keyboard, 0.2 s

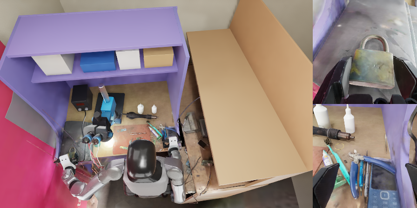R 92 1117 416, -14 33 93, 99 -2 15, 81. L -514 1154 303, -23 45 86, 96 -3 27, 48. Camera 1204, 0 87 50, 100 0 0

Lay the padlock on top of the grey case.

L> f5 w2 x43
